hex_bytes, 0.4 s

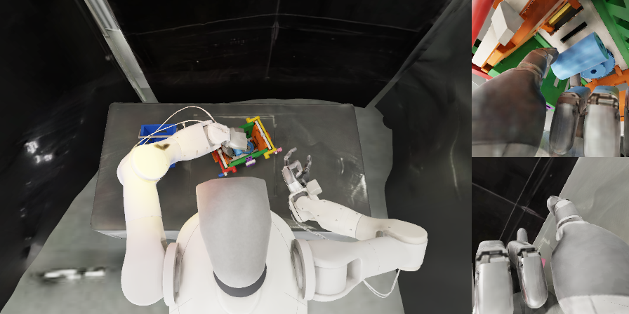R 261 1050 366, 47 -11 87, 88 13 -46, 49, tips -53 -65 200, -51 -126 201, -25 -77 96, -5 -80 91, 13 -87 82. L 5 1146 411, -2 100 1, 90 1 43, 30, tips -45 76 196, -45 116 196, -25 77 98, -4 79 93, 14 85 83. Camera 1210, 0 95 32, 100 0 0

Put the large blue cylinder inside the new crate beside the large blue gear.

8008008008008008007CF8008008008008008008008008008008008008008008007FD7FB8E48007F9803FFF800800800800800800800800800800800800800800800
